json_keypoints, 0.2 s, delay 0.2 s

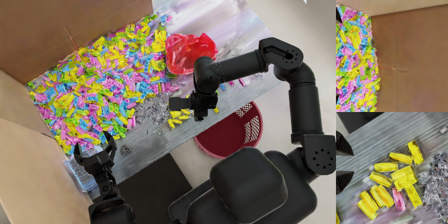R 355 -110 63, -2 1 -100, 85 -52 -2, 23. L 471 297 252, 94 -14 -30, -14 -99 2, 94. Camera 147 167 1326, 22 -14 -97, -54 -84 -1
{"right": {"points": [356.6, -111.2, 183.3, 336.3, -98.4, 63.7, 373.4, -120.9, 62.9]}, "left": {"points": [357.8, 313.7, 288.1, 463.2, 240.7, 252.9, 478.8, 354.0, 250.6]}}

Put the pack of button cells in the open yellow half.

{"right": {"points": [362.7, -74.9, 182.4, 346.4, -61.0, 62.5, 377.9, -88.1, 62.3]}, "left": {"points": [358.0, 313.5, 288.2, 463.4, 240.6, 253.0, 479.0, 353.9, 250.8]}}
